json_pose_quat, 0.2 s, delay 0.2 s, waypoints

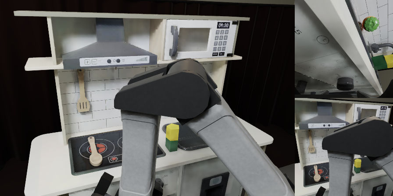R 276 129 -59, 85 -47 -25, 2 -44 90, 56. Camera -153 330 412, 86 -34 -37, -36 -93 3
{"arm": {"position": [0.276, 0.129, -0.059], "rotation": [0.458, 0.744, 0.264, 0.409], "gripper": 0.056}}

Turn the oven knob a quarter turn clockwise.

{"arm": {"position": [0.280, 0.125, -0.059], "rotation": [0.459, 0.744, 0.260, 0.411]}}
